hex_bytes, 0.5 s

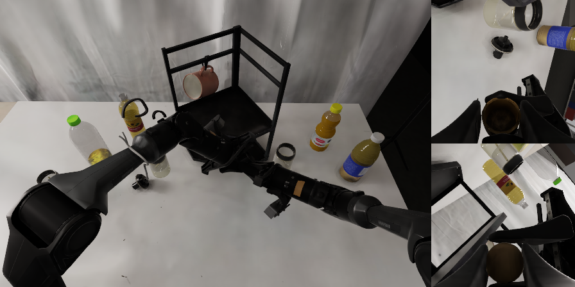R 65 533 343, -81 19 56, -53 -64 -55, 30. L 61 530 349, 69 72 7, 71 -69 12, 37. Camera 717, -2 79 62, 100 3 0

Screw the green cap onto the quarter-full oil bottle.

8047D47F8821804821B8A8D87FE70B7FD81480B83B
